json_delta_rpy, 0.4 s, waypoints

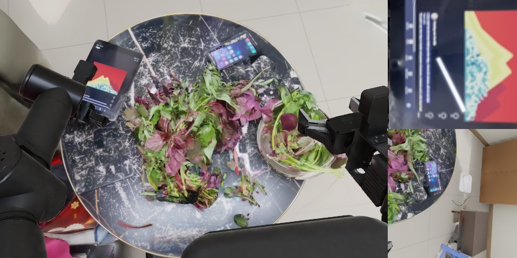R 366 -238 290, 82 10 -56, 13 -99 1, 107. L 488 356 -13, 4 -3 -100, -43 -90 1, 107. Camera 165 58 909, 27 -3 -96, -10 -100 0

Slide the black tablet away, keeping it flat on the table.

{"left": {"position": {"x": -1.7, "y": -5.6, "z": 45.7}, "rotation": {"roll": -0.3, "pitch": -2.1, "yaw": -2.6}, "grip": 0.63}}
